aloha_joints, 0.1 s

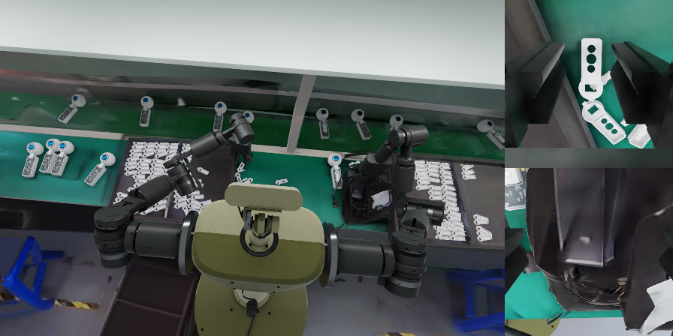R joints -51 59 87 -105 41 138 17, 403 -425 112, 1 0 -100, -3 -100 0, 78. L joints -139 -107 148 -65 -30 101 -43, 499 101 54, 9 -2 -100, -31 -95 -1, 28. Camera -199 12 1249, 48 3 -88, 9 -100 2
[-2.433, -1.860, 2.577, -1.132, -0.523, 1.757, -0.746, 0.37, -0.896, 1.032, 1.512, -1.828, 0.713, 2.413, 0.299, 1.00]

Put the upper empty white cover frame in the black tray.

[-2.449, -1.880, 2.568, -1.068, -0.538, 1.747, -0.717, 0.36, -0.896, 1.032, 1.512, -1.828, 0.713, 2.413, 0.299, 1.00]
